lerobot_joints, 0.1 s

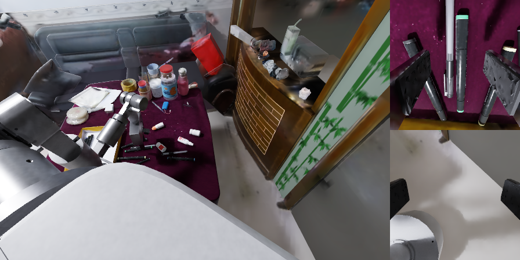R joints 90 -81 -85 -108 10 83 -1, 361 -370 52, 43 1 -90, -2 -100 -1, 94. L joints -98 -76 79 -97 -12 106 54, 392 630 53, 0 0 -100, -71 -70 -1, 52. Torso joints 343. Base. Head 34 49. Camera 50 36 870, 54 38 -75, 57 -82 -1
{"right_j1.pos": 89.9, "right_j2.pos": -81.2, "right_j3.pos": -85.2, "right_j4.pos": -107.9, "right_j5.pos": 10.4, "right_j6.pos": 82.7, "right_j7.pos": -0.6, "right_grip.pos": 100, "left_j1.pos": -97.8, "left_j2.pos": -76.2, "left_j3.pos": 79.2, "left_j4.pos": -96.6, "left_j5.pos": -12.3, "left_j6.pos": 106.5, "left_j7.pos": 54.4, "left_grip.pos": 55, "t1.pos": 343.0, "forward.pos": 0.0, "left.pos": 0.0, "turn_left.pos": 0.0, "pan.pos": 34.4, "tilt.pos": 48.6}

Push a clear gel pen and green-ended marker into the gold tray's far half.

{"right_j1.pos": 89.9, "right_j2.pos": -81.2, "right_j3.pos": -85.2, "right_j4.pos": -107.9, "right_j5.pos": 10.4, "right_j6.pos": 82.7, "right_j7.pos": -0.6, "right_grip.pos": 100, "left_j1.pos": -97.4, "left_j2.pos": -76.3, "left_j3.pos": 79.3, "left_j4.pos": -95.6, "left_j5.pos": -12.2, "left_j6.pos": 105.1, "left_j7.pos": 54.4, "left_grip.pos": 53, "t1.pos": 343.0, "forward.pos": 0.0, "left.pos": 0.0, "turn_left.pos": 0.0, "pan.pos": 34.4, "tilt.pos": 48.6}
